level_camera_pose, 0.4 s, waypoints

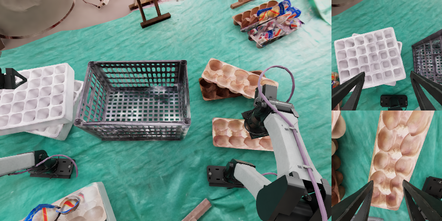R 355 666 197, 28 96 6, 18 1 -98, 59. L -572 474 324, 1 87 50, 100 1 -3, 90. Camera 788, -2 92 38, 100 2 0
R589666299528596506518501402059 L357618331501587550600501497090

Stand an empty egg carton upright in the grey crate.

R592674297530595497492500400054
